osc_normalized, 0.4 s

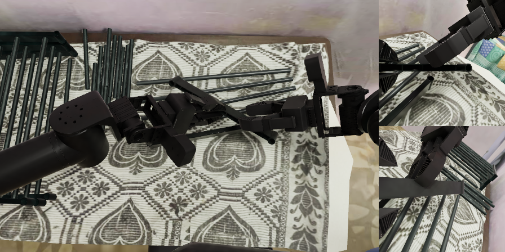R 392 -68 104, 5 89 -45, 65 -37 -66, 60. L 407 -3 105, 29 -77 -57, -57 33 -75, 15. Camera 166 28 851, 26 5 -96, 3 -100 -4

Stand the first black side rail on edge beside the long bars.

[0.024, -0.231, 0.168, -0.012, -0.039, 0.035, -0.27, 0.000, 0.000, 0.000, 0.000, 0.000, 0.000, 1.00]
